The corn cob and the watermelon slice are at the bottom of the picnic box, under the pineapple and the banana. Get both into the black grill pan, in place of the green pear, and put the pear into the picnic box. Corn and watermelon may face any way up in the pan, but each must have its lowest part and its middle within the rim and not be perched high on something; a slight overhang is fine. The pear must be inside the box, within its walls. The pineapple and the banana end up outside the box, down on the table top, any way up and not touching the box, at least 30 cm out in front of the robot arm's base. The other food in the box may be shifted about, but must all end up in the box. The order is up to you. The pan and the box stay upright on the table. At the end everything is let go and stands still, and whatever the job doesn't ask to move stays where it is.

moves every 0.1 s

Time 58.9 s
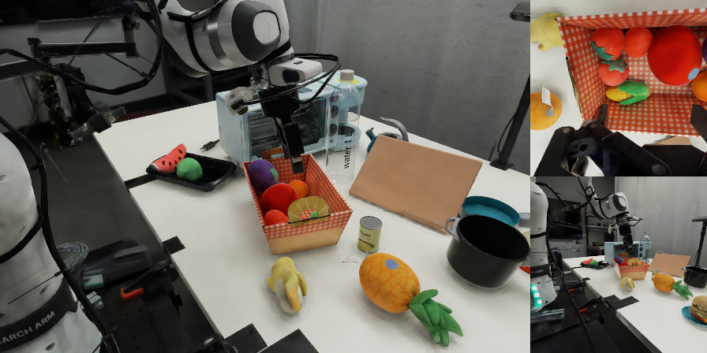C530 R513587408520597489487514598089e431458345

R523514491
R521513493
R519511494499497500500
R517509495498497500500
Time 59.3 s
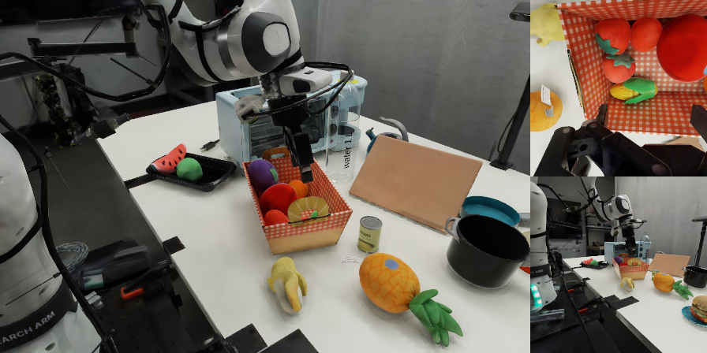C530 R517591405519597489488514598089e434459347

R516507496498497500500
R516507496498497500500
R516507496499497499500
R515507495499497499500
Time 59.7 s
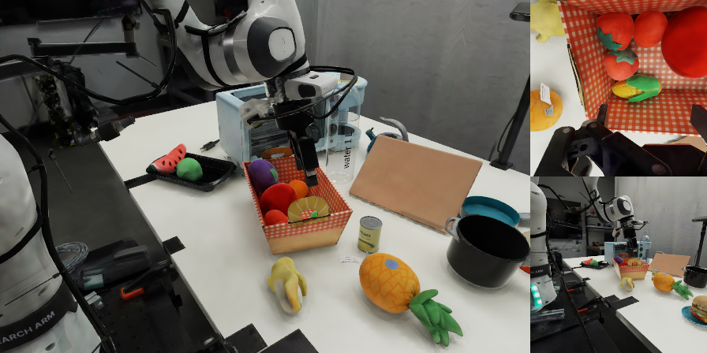C530 R519593405520597489488514598089e435460348

R513505496498496500500
R510503497498496500500
R509502499498496500500
R508501499499497500500
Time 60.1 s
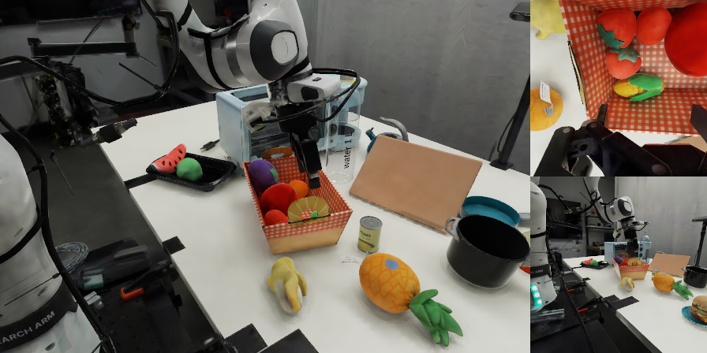C530 R520593404520597489488514598089e436460349

R508501499499497500500
R508501498499497500500
R507502499499497500500
R504502500
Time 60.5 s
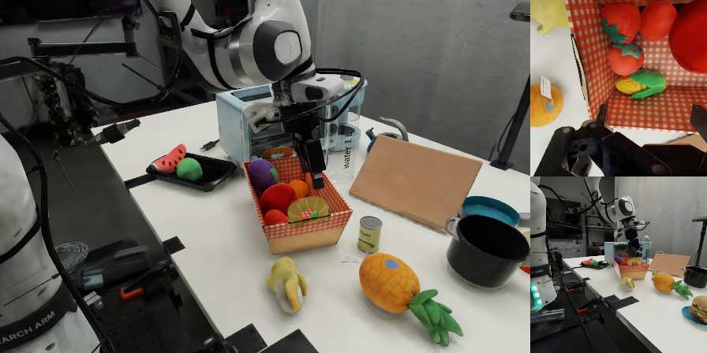C530 R522594403520597488486515598089e437460349

R502501501
hold
hold
hold
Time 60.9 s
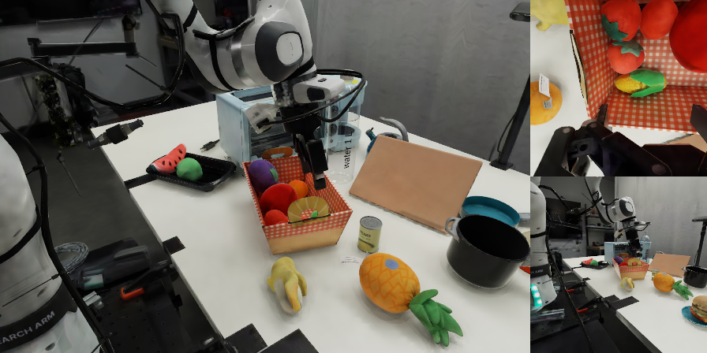C530 R522594404520597488485515598089e438461350

hold
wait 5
R501510498
R503521496
R505534494
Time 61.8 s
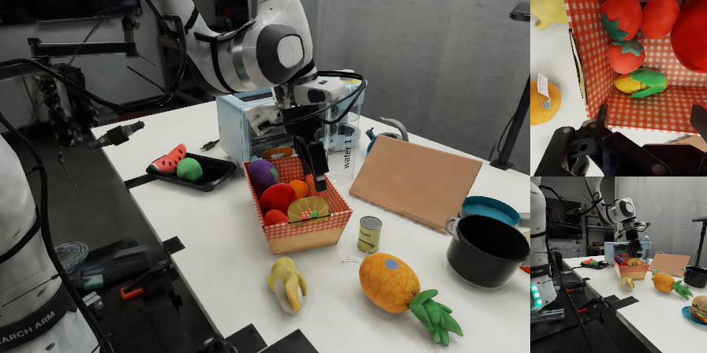C530 R523596403520597488484515598089e439461351

R506544492
R506546492
R506544493
R506537496
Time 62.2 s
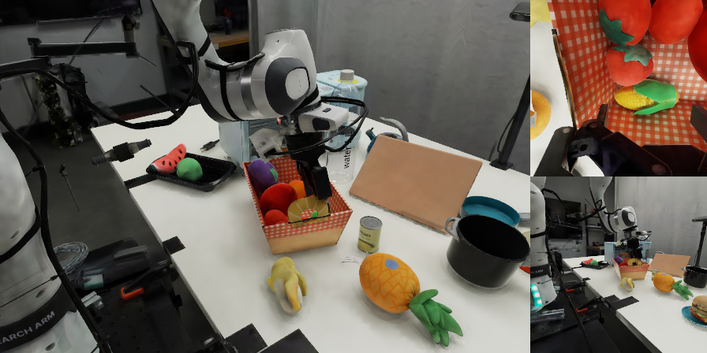C530 R524608401520597489483515597089e445465355

R506531498
R507523501500503499500
R507518503500503499500
R507515504500503498500
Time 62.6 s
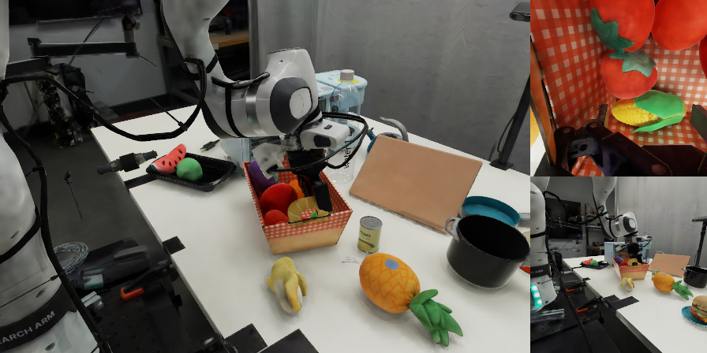C530 R525615401519598489483515597089e449468359

R506513504500503498500
R504512504
R503511504
R503510504
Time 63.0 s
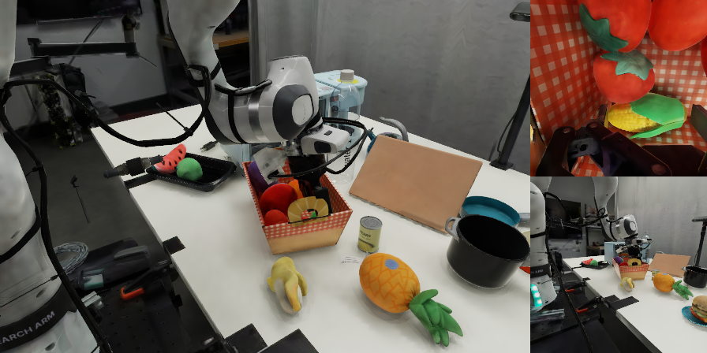C530 R525618402519598489483515598089e451470361

R503509504
R503507503
R503506502
R503504502
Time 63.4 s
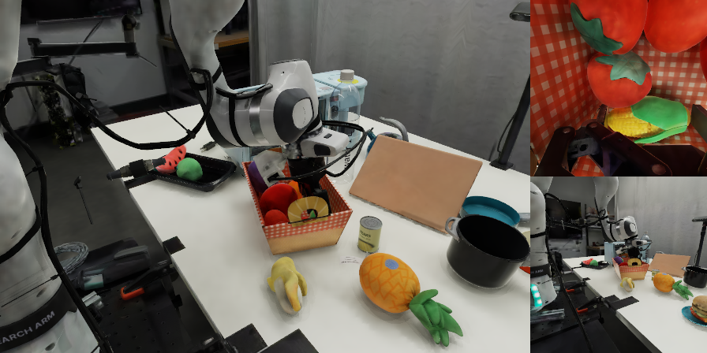C530 R525620403519598489483515598089e452471362

R503503501
R503502501
R503502501
R502502501500501499460
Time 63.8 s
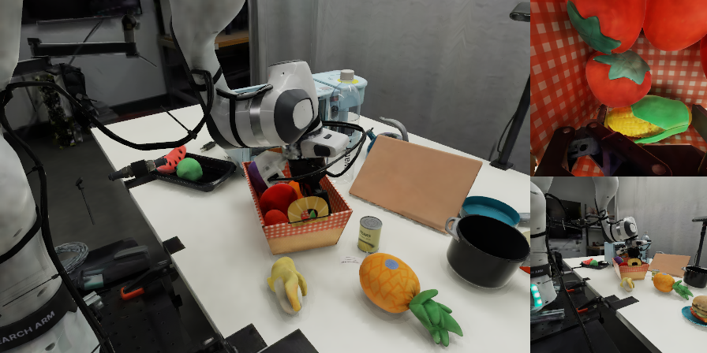C530 R526620403520597488485515598087e452472363

R501502501500501499460
R501501500500500500460
R500502499500500500460
R500502499500500500460
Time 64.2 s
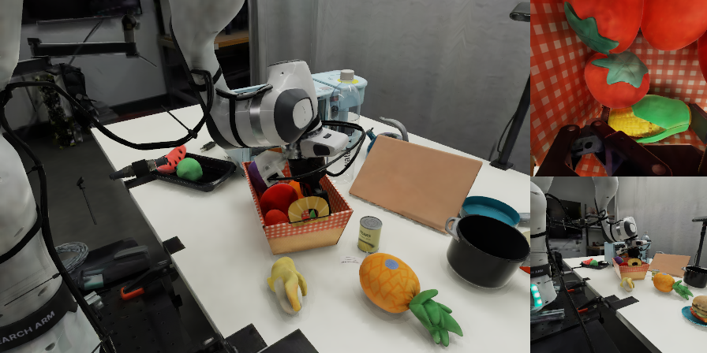C530 R526620403520597488485515598083e452471363

R500502499500500500460
R500502499
R500502499
R500502499
R500502499
R497490499
R495478500
R489457500
R484436499
R474421497
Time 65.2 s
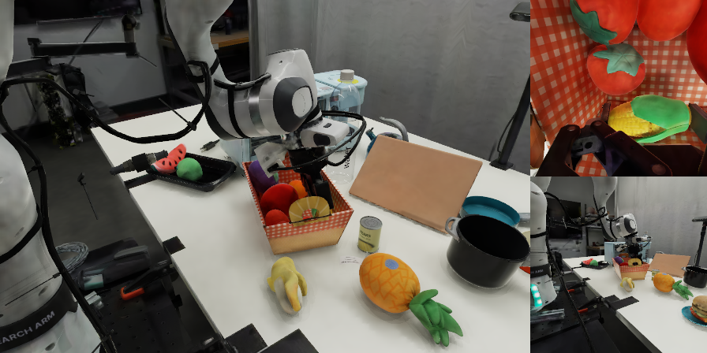C530 R527613405522597488485515598083e448469360

R472435494
R464435492500500503490
R458435490500500504490
R455430490500499504490
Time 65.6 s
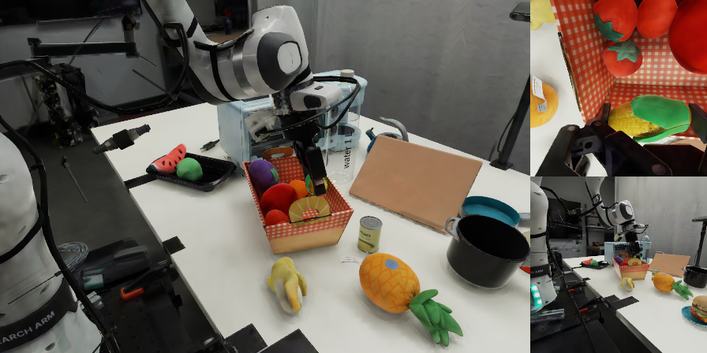C530 R522595405523596488487516598083e438461351

R461444492500498504490
R468462492500498504490
R474480491500498504490
R479492491500498505490
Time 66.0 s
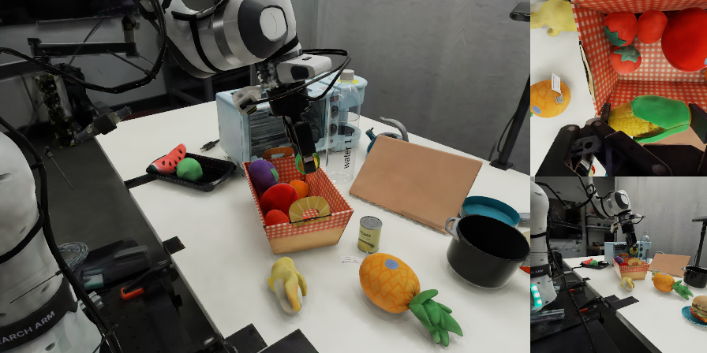C530 R518585404524596488487515598083e430458344

R482495493499498505490
R484494494499498504490
R487492496500498503490
R491493497
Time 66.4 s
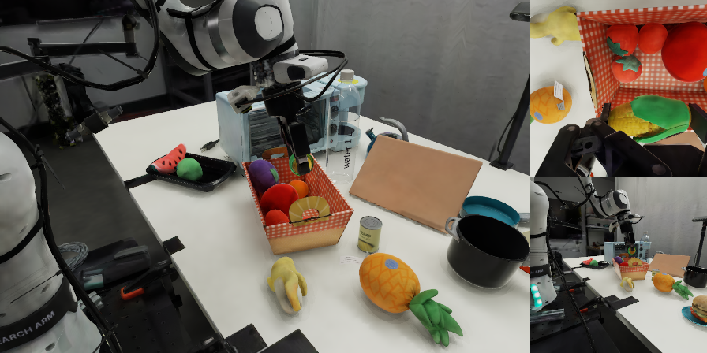C530 R514584403521597488486515598083e429457342

R495495497
R499498497
R501500498
R502502500
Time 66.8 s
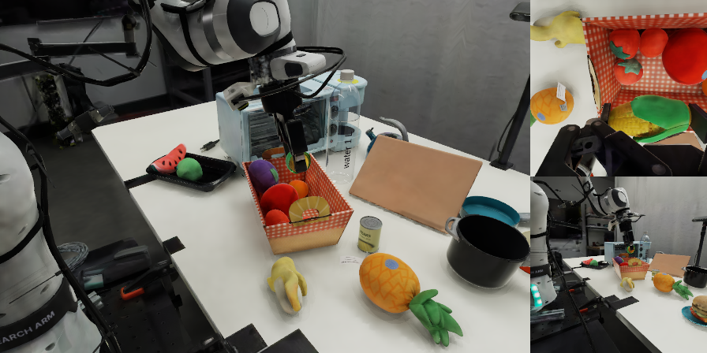C530 R513583402520597488485515598083e427457340

R502502501
R502502502
R502502502
R502502502
R502502502
R502502502
R502502502
R502501502
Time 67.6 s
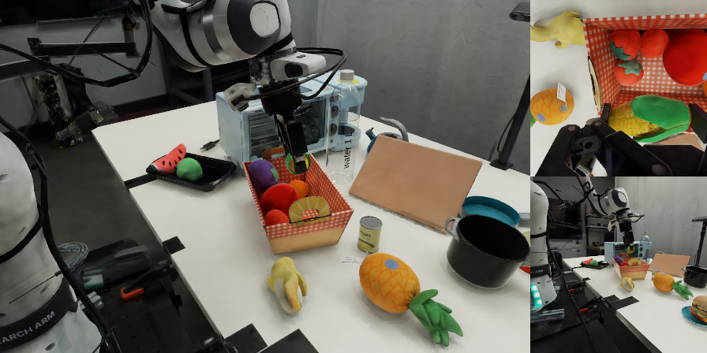C530 R513583402520597488485515598083e427457341

R502500502
R502500502
R503499502
R502499502
R502500502
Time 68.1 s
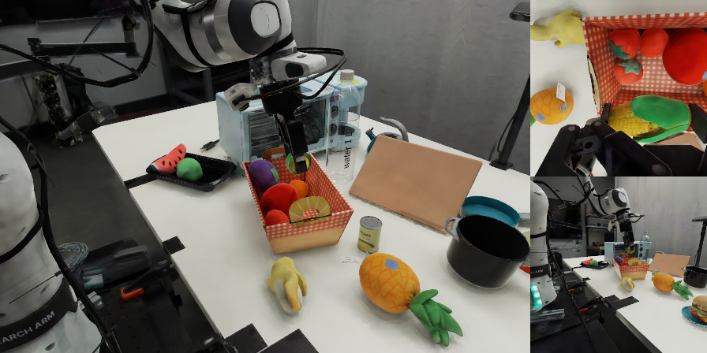C530 R513583402520597488485515598083e427457341

hold
hold
hold
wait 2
R491499505500493499490
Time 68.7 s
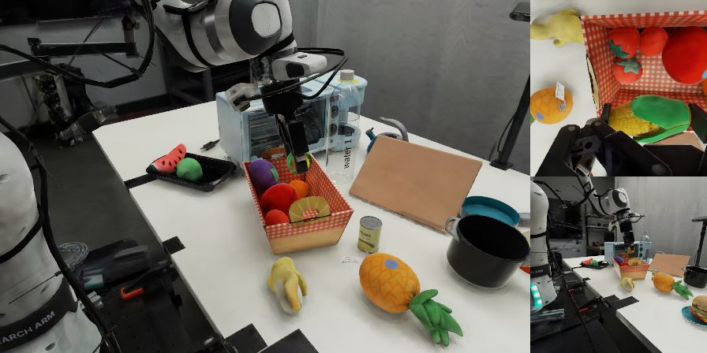C530 R513583403520597488484515598083e428457341

R483498509499485499490
R474497512498477498490
R468496512498473498490
R466494510498471497490
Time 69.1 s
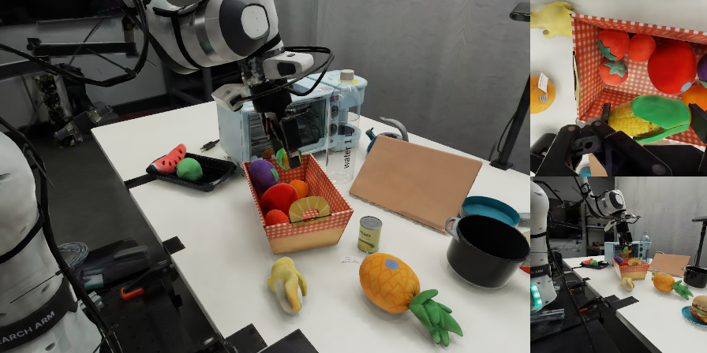C530 R508584409522597492466516593083e426456341

R465492508498470496490
R465492507498470496490
R464492506498469496490
R465493507498469496490
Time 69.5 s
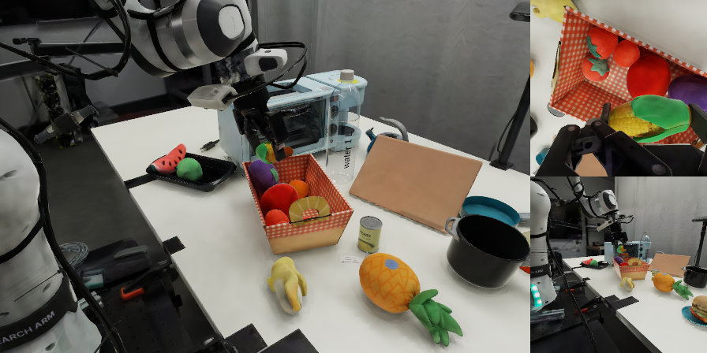C530 R499583414526597497442518579083e422456338

R466493508499469496490
R467494509499469496490
R468495509498469496490
R469496510498469496490
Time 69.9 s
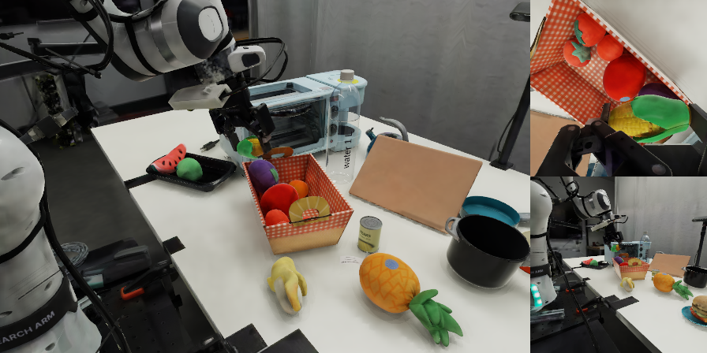C530 R490582420528596504422520559083e419455335

R470497512498469496490
R471498513498469496490
R471499514498470496490
R472500515499470496490
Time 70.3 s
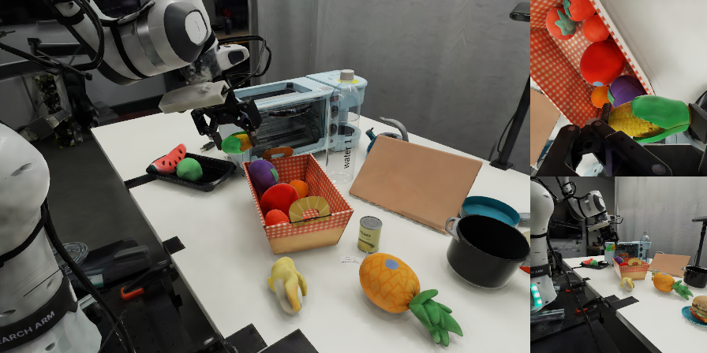C530 R482582427528595511409523534083e418455335

R472500516499469496490
R473502518498469496490
R474504519498469496490
R476506521498469497490
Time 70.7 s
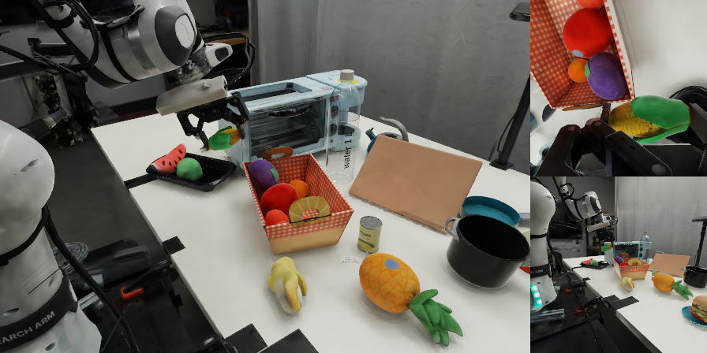C530 R474582434526595518404526506083e418455336

R477508523498470497490
R478510525498470497490
R480510527498470498490
R481511530498470498490
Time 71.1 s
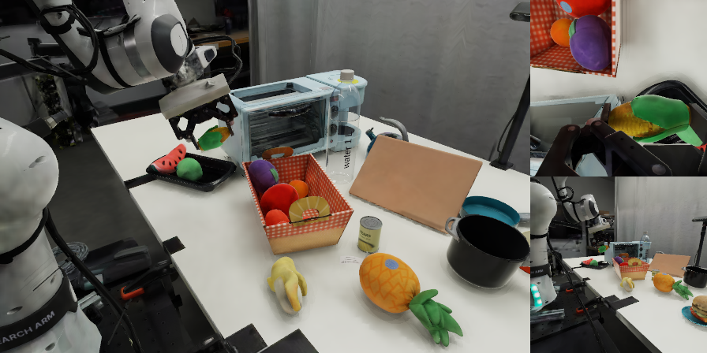C530 R467585441523594524407528477083e420456340

R482511532498471498490
R483512533499471498490
R484514534499471498490
R487516532498470497490
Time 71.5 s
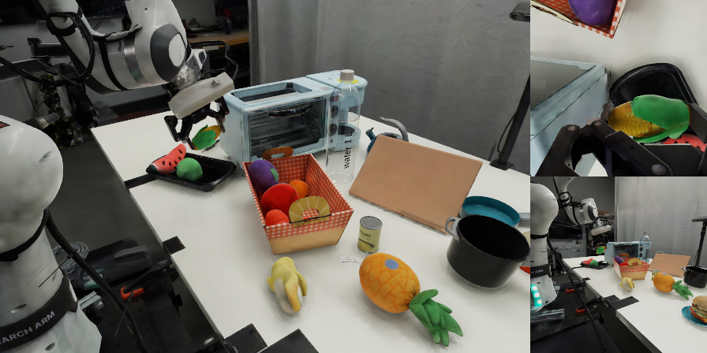C530 R462588450516594529418529451083e422457347

R490518530498470497490
R493524528499477497490
R496528527499485498490
R499537524500491498490
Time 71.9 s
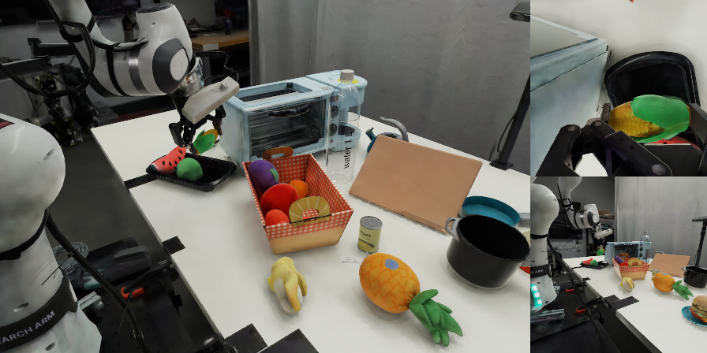C530 R460594457512595530430530435083e424460357

R502543522500494499490
R502535517500496499490
R503534513500497499490
R502530511
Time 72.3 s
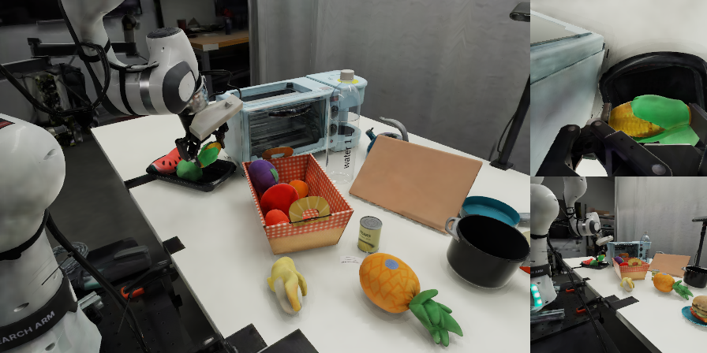C530 R460606461511595530431529434083e428465368

R502527509
R502523507
R502518506
R502514505
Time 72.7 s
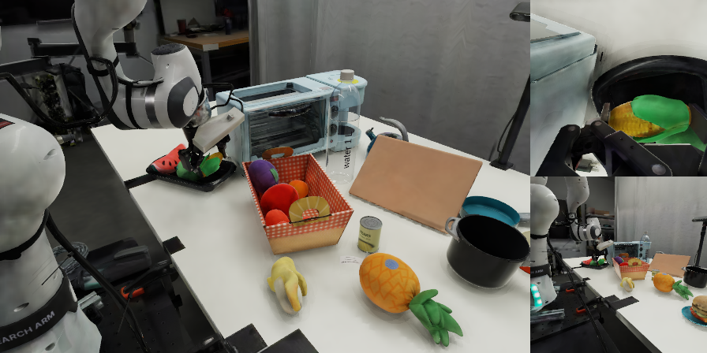C530 R460613462511595530431529433083e430469374

R502511504
R502509503
R502508503
R501508503
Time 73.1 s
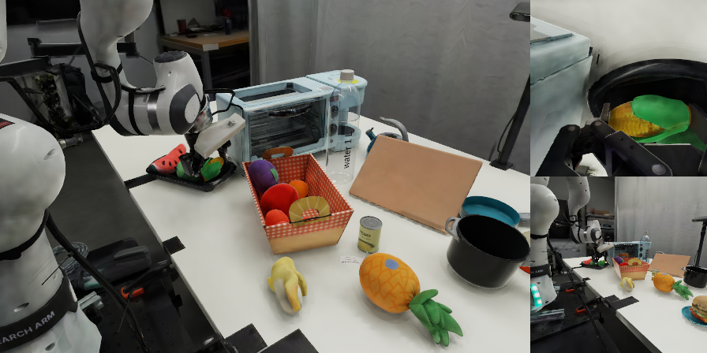C530 R461617462511595530431529434083e431471377

R501508503
R501506502
R501503502500498498514
R501500502500498498506
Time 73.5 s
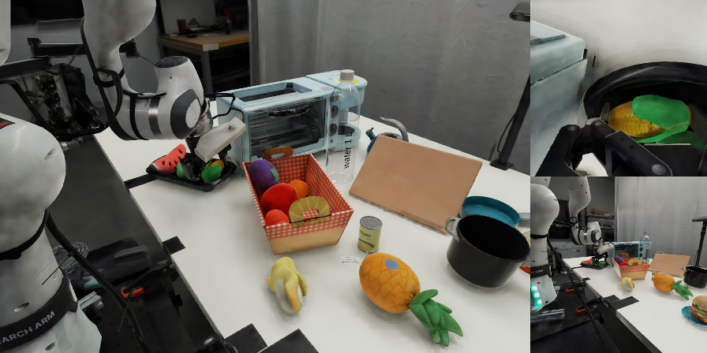C530 R461619462511595530431529434086e431473379

R501498502501498498506
R501498502
R501498501
hold
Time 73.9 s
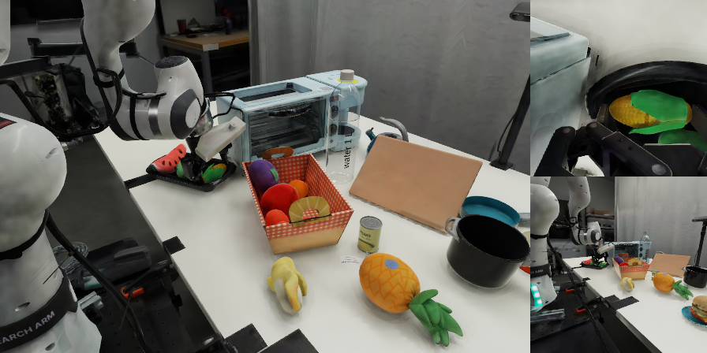C530 R461619463511595531432530433089e431473379

hold
hold
hold
hold
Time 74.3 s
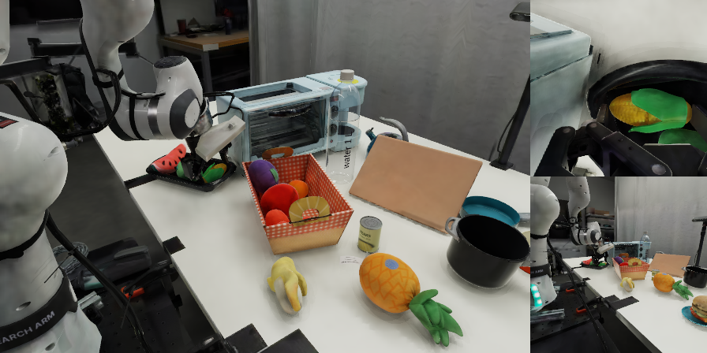C530 R461619463512594531433531433089e430472379

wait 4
R498488495
R497476492
R494458486
R491444481
R486444481497500502500
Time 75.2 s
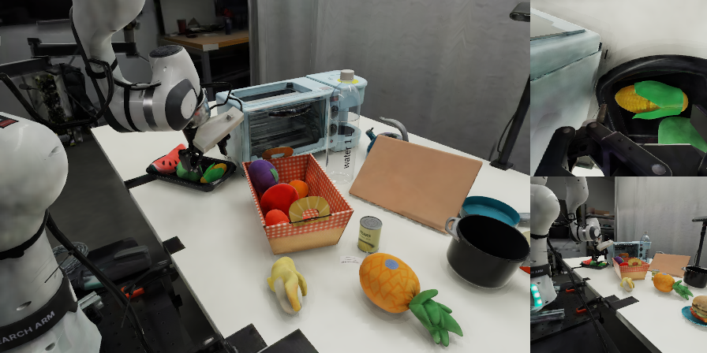C530 R460610462512594532433532433089e428468373

R482448483494500503500
R478460488488502506500
R475470494483503509500
R473478502480504511500
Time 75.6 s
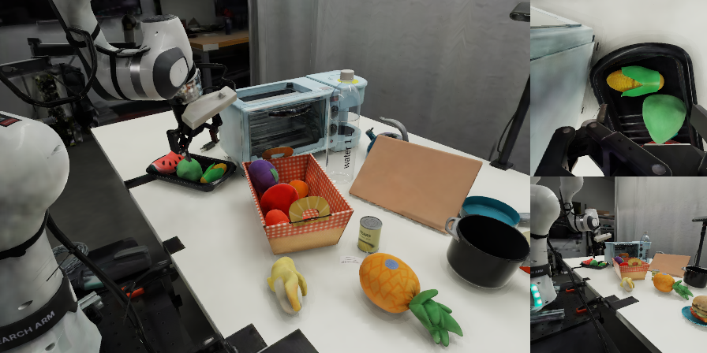C530 R455600459507597522430520431089e424462363

R476483510481503510500
R480487513483503509500
R488493511488503506500
R491497510490503505500
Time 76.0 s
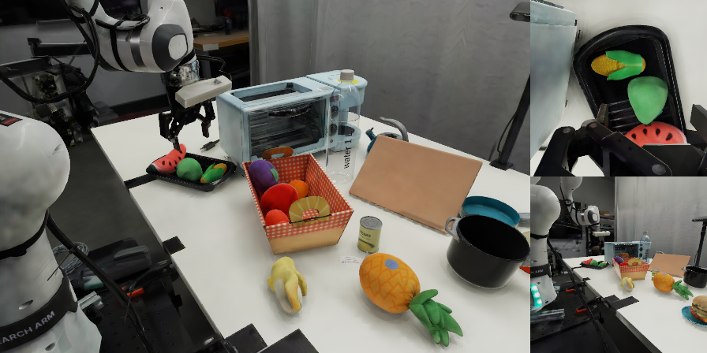C530 R449595461500600509428506431089e423462363

R492499508490503505500
R491498508490503505500
R491496509491503504500
R491495510491503504500
